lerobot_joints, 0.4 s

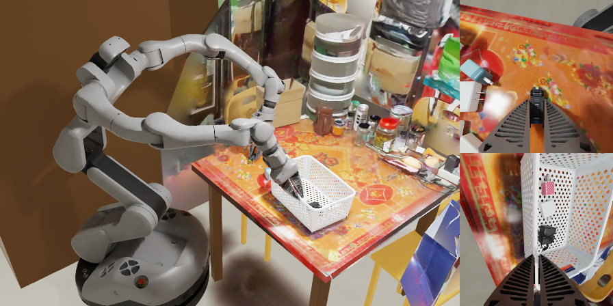R joints 33 -18 -80 -46 -23 17 60, 780 -68 134, 46 17 -87, 58 69 44, 8. L joints -50 53 133 -66 -39 -23 -68, 502 277 25, -13 -40 -91, -95 31 0, 24. Camera 987 -1404 1236, -28 78 -56, 94 34 0
{"right_j1.pos": 32.7, "right_j2.pos": -17.9, "right_j3.pos": -80.2, "right_j4.pos": -45.8, "right_j5.pos": -23.3, "right_j6.pos": 16.5, "right_j7.pos": 60.2, "right_grip.pos": 6, "left_j1.pos": -50.2, "left_j2.pos": 53.1, "left_j3.pos": 133.5, "left_j4.pos": -65.8, "left_j5.pos": -39.3, "left_j6.pos": -22.7, "left_j7.pos": -67.7, "left_grip.pos": 20}

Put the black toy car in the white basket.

{"right_j1.pos": 32.7, "right_j2.pos": -17.9, "right_j3.pos": -80.2, "right_j4.pos": -45.8, "right_j5.pos": -23.3, "right_j6.pos": 16.5, "right_j7.pos": 60.2, "right_grip.pos": 0, "left_j1.pos": -56.9, "left_j2.pos": 55.2, "left_j3.pos": 133.1, "left_j4.pos": -73.6, "left_j5.pos": -45.1, "left_j6.pos": -7.0, "left_j7.pos": -64.2, "left_grip.pos": 0}
